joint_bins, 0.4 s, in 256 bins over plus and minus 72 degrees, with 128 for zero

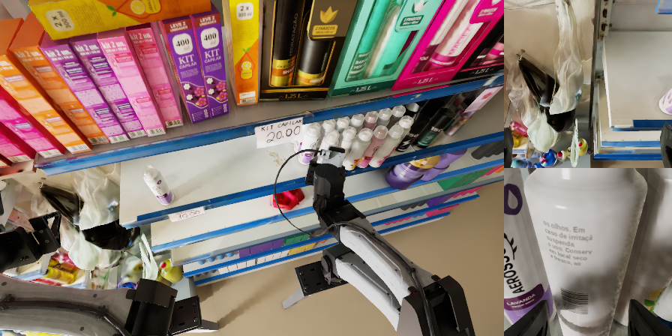R joints 6 46 16 9 33 10, 288 -311 70, 84 -45 -29, -47 -88 2, 52. L joints 70 65 88 -86 51 56, 190 388 253, 83 0 -56, 1 -100 1, 98. Camera -81 18 707, 53 -14 -84, -25 -97 0

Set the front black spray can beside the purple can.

127 132 129 131 128 128 136 128 128 128 128 128 128 255
